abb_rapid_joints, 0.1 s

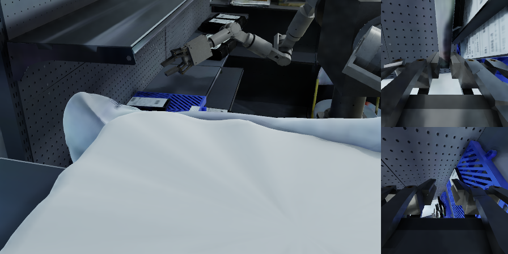R joints 97 -65 -70 -108 59 53 67, 670 -325 148, 79 51 -33, -28 -18 -94, 31. L joints 66 53 -43 -88 46 29 -13, 788 321 110, 91 -37 -20, -19 6 -98, 17. Torso joints 134. Base. Camera 491 1216 712, 5 -88 -47, -100 -5 0
T_ROB_R: MoveAbsJ [96.6,-65.4,-70.3,-107.7,59.2,53.0,67.1], vmax, fine, tool0;
T_ROB_R: g_MoveTo 30.8;
T_ROB_L: MoveAbsJ [65.9,52.9,-42.8,-87.8,46.0,28.6,-12.7], vmax, fine, tool0;
T_ROB_L: g_MoveTo 16.6;
Set_torso [133.9];
Set_base [0.0,0.0,0.0];

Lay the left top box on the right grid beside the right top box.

T_ROB_R: g_MoveTo 30.7;
T_ROB_L: MoveAbsJ [62.9,49.2,-38.8,-92.1,37.3,32.2,-7.7], vmax, fine, tool0;
T_ROB_L: g_MoveTo 0.0;
